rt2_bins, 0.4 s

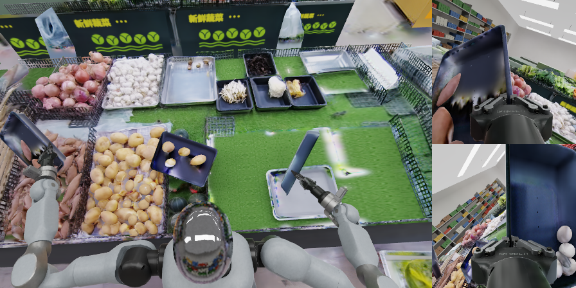R 401 -425 233, 82 56 -14, 34 -66 -67, 5. L 594 768 308, 93 31 -18, 36 -86 37, 6. Camera -128 -30 1363, 53 -2 -85, -6 -100 -1

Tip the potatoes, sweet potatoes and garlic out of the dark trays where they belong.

0 110 95 133 168 102 122 255 87 140 142 111 75 137 255
